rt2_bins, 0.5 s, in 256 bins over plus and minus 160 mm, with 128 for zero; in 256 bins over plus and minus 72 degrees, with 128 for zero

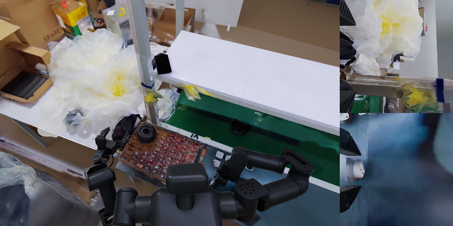R 200 -209 33, 10 16 -98, -81 58 1, 56. L 485 337 250, 93 -26 -26, -28 -96 -3, 108. Camera -156 47 1299, 57 -1 -82, -5 -100 -2

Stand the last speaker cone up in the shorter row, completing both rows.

0 131 132 127 90 153 123 120 128 128 128 128 128 128 0
